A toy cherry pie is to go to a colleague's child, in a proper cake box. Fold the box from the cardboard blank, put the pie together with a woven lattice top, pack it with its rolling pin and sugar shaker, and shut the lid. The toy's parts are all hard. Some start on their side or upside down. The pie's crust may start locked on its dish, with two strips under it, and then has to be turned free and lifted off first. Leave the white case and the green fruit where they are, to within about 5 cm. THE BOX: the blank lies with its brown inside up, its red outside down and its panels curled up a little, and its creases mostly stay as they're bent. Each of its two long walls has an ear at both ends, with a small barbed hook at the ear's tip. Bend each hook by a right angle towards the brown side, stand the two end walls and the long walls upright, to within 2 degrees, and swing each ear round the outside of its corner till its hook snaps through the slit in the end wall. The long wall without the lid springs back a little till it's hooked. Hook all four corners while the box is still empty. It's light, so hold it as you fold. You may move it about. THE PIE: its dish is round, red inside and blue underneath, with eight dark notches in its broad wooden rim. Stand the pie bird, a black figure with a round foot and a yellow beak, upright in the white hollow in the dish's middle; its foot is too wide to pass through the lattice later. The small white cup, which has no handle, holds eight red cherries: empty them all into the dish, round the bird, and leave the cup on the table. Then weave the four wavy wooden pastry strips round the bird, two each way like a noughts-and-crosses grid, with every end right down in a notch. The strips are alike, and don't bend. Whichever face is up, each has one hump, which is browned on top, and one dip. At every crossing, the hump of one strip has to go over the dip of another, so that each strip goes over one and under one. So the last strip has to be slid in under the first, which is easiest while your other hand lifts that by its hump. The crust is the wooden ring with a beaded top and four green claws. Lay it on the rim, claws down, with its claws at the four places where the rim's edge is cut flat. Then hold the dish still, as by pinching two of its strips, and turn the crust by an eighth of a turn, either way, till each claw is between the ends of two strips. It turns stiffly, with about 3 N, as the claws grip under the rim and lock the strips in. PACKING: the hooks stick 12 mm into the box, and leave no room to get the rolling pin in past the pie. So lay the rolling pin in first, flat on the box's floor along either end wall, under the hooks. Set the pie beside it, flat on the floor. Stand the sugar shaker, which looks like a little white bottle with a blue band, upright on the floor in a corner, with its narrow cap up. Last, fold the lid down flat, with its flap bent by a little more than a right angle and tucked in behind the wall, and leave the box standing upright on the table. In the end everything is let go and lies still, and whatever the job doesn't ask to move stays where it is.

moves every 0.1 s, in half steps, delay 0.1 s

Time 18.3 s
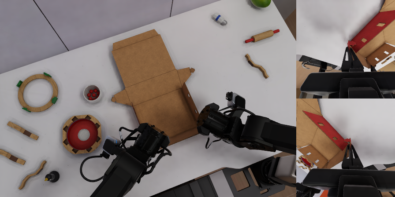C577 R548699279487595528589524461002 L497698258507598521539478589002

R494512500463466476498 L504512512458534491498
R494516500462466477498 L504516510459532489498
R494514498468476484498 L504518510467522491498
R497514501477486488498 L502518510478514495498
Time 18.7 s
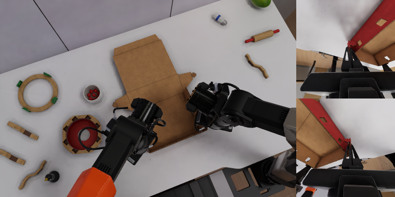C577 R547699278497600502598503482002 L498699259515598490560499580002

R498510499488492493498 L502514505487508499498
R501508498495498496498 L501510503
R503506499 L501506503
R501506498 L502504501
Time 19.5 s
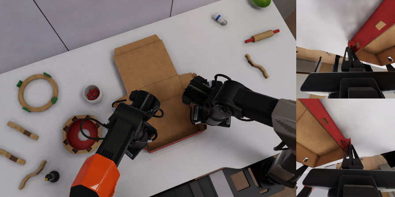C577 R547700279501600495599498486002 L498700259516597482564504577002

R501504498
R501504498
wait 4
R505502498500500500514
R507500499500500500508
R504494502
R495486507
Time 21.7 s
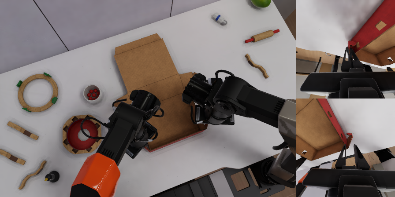C577 R547694278504600496600496499029 L498700260516597483564503577002

R485486494519454512527
R486484496518456510514
R488484497514470508506
R492486499510482508500
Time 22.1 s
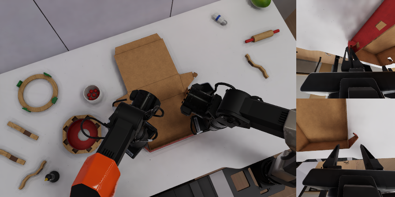C577 R545694277500600507595498530061 L498700260516597483564503577002

R496486500508490508500
R497486503506498507500
R497486503504500506500
R497486503502500505500
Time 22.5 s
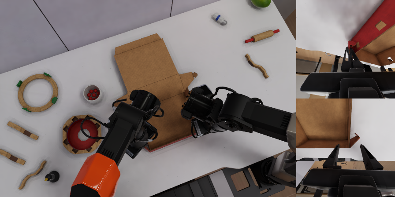C577 R545694277498600509593498536061 L498700260516597483564503577002

R497486503502500505500
R498488504504500506500
R498490504
R499492502
hold
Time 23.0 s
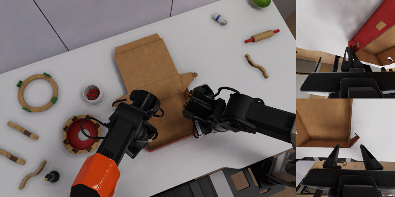C577 R544692277496599510593500536061 L498700260516597483564503577002

hold
hold
R499514508499500497505
R496528514499500497505
R497542512
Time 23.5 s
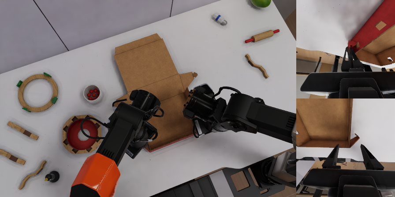C577 R544693278495599510593501537064 L498700260516597483564503577002

R500554504
R502544501
R503532499
R502516501498500499460
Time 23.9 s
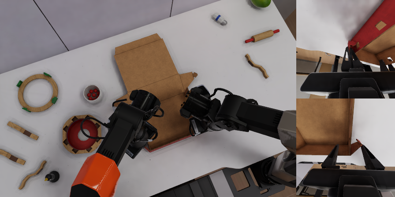C577 R544700279496599510593500537066 L498700260516597483564503577002

R502508501498500499460
R500504500500500500460
R498502499500500500467
R498502499500500500480
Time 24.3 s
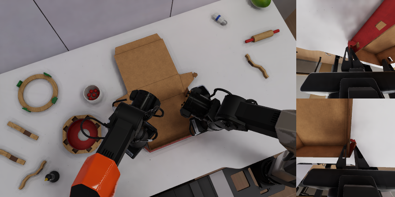C577 R544702279496599510593500537013 L498700260516597483564503577002

hold
hold
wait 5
L499498497503500499514
L497498497503500499508
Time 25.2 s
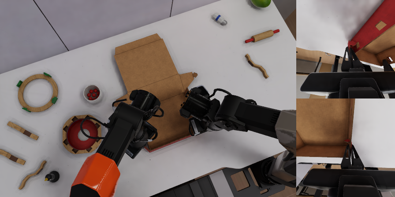C577 R544702279496599510593500537005 L498701260516597483564503577004

L498492499
L500488504
L500488506
L498488506
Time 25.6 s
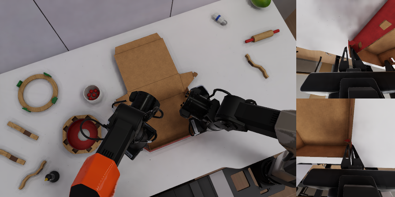C577 R544702279496599511593500537005 L497701259516597482564504577010

L500480506
L500474506
L501470509506500496500
L501468509511500494500
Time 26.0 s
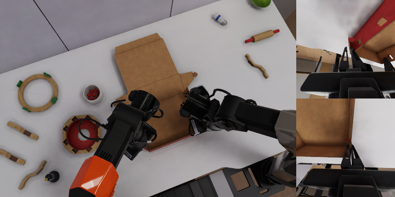C577 R544702279496599511593500537005 L497697259516597482564504577010

L501468509511498494500
L500464504512498492500
L502474505519508501508
L502484505523516512508
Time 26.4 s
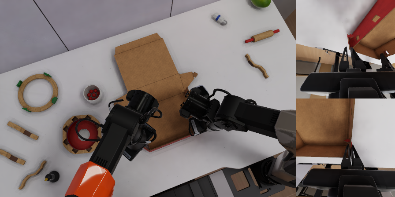C577 R544702279496599511593500537005 L497693259517598487564499577011

L509490504530526521520
L513490505537532526516
L516490502539532527524
L516488502539532525517
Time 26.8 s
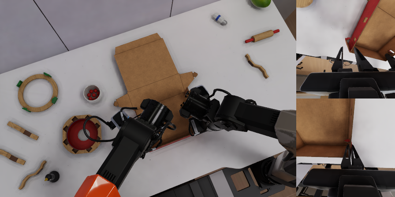C577 R543702279496599511593500537005 L497693261499600505576497564035

L514486502542530524522
L514486502542528524514
L515486500539526521507
L515486500537524520500
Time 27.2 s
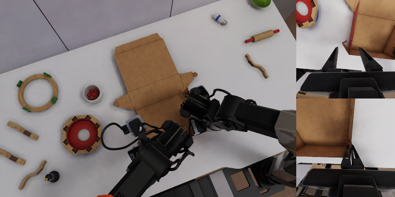C577 R543702279496599511593500537005 L499693262483593534588499547060

L509488499527516513500
L510490498518510508500
L504490502512504503500
L504492500505504498500
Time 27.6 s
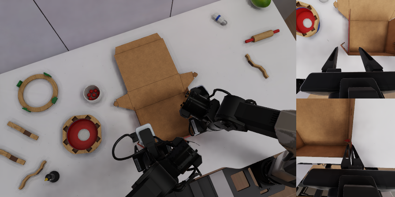C577 R543702279496599511593500537005 L500692262478584550592501539061

L501492503
L501494503
L501494503
L501494503
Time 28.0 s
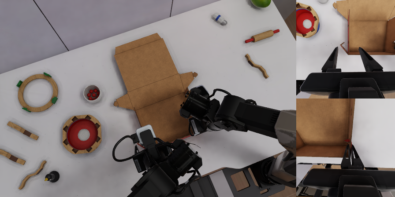C577 R543702279496599511593500537005 L500692262479583551593501537061

L501496503
L501496503
hold
hold
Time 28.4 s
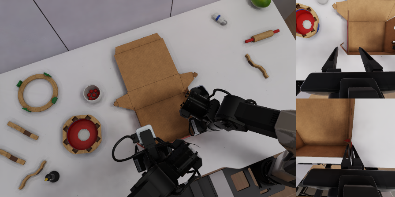C577 R543702279496599511593500537005 L500691263479583552593500537061

hold
L500516504
L499532508497500501500
L496548505
L497556503
L496548498
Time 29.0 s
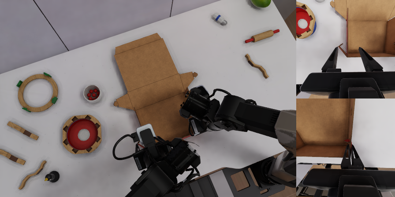C577 R543702279496599511593500537005 L501696264480583552593499537061

L496534498
L497518501499500502460
L497510501499500502460
L500504500500498500460
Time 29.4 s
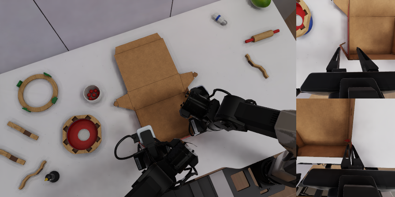C577 R544702279496599511593500537005 L500701264479583551593500537038

L502504501500498500472
L502502501500500500486
hold
hold
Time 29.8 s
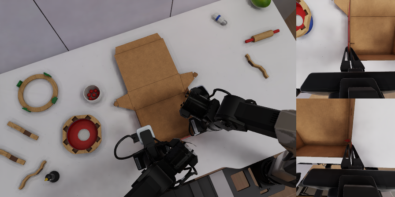C577 R544702279496599510593500537005 L500701264479583551593501537005

hold
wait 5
R500500500500500500518
R498498499500500500518
R497496501499500502513
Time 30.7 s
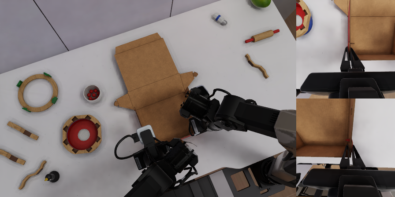C577 R544702279497599510593499537015 L500701264479583552593500537005

R496494500
R496466500 L498500499500500500518
R496438500 L500500500500500500518
R493442501 L500496500500500500512
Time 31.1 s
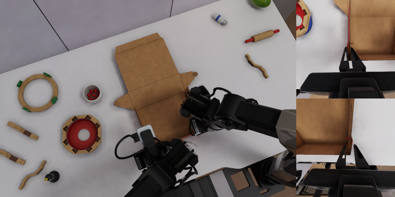C577 R545699279498600509593498537022 L500702264479583551593501537014

R493458501 L499488502
R490478518493488506500 L502460501
R485488535484474508500 L504434500
R482490564478464517500 L506436502504500495500
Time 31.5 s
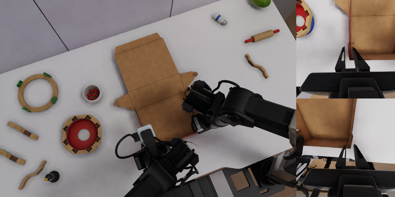C577 R543691280494600505590503544022 L500699263478584550593503537021

R476492577475454524500 L505450504505500493500
R474492587480454533500 L512470522503500497500
R474494587482454538500 L523482542504500500500
R477502586490456544500 L540502565504498500510
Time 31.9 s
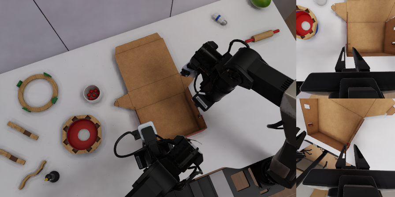C577 R539688293476596485565528571022 L502691266480583552593500537021

R477510586500460548500 L548522577503498503510
R478524584508464549494 L550546577503498503524
R475532585513466551494 L545566569501498503520
R477544581518468551489 L530560547500500504510
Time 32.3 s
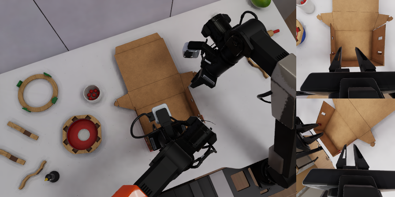C577 R534688308450583474526542587018 L511694279480581554593498537044

R480554578520470550492 L518544534
R484560576524474551488 L506520518
R484564576529476551492 L500502511
R483560571532478548500 L498494506
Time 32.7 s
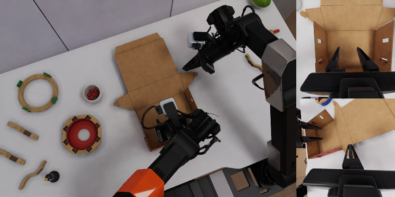C577 R529696323427564474490528596000 L515702284478582553593501537049

R481556570535480547500 L498492504
R489546552525488534500 L498490504
R493538536515494521500 L498490504
R497522518507496509500 L498492504
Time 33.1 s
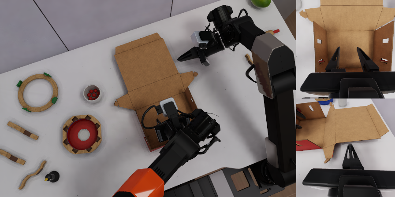C577 R526704334415546475473503596000 L515702284478582554593501537049

R499508508 L499494502
R500500504 L499496502
R500498504
R500498504
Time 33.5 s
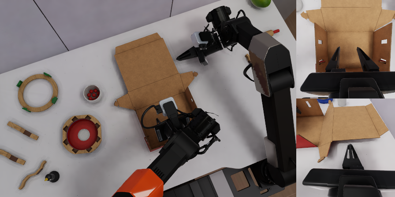C577 R525706336414544475472501596000 L515701284478581554593500537049

R500496504
hold
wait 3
R493502495 L497512507
R485506489 L494524515498500499500
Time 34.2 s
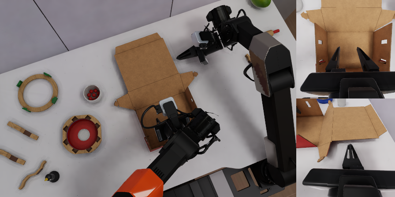C577 R525706336414544475472499596000 L515701285478581554593500537049

R476512484 L488542523
R472514479 L487552531
R473512482501498498500 L490556524
R476512485 L492552514
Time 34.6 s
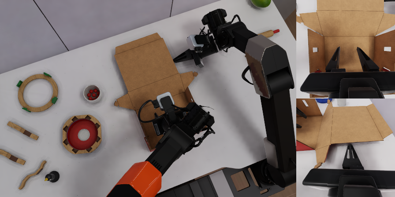C577 R521708334414544475472499596000 L513706290479581555593499537049

R480508490 L497540503
R486506492 L499528497
R494488493 L502516496
R499472493 L500514496
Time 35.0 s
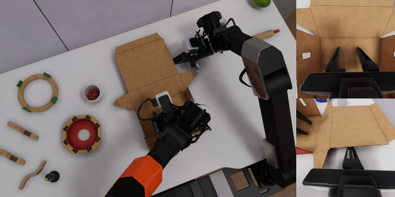C577 R518709333414544475472499596000 L512711292478581555593499538049

R502454484 L500514496
R505442478 L500514494
R508432471 L500516494
R508430464 L500516494
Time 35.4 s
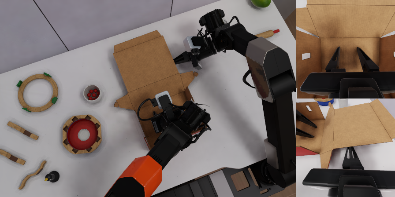C577 R520703330414545475472500596000 L512711292479580556593498538049

R511432459 L500514494
R510434454 L502514494
R513440449 L502514494
R512446446 L502512496
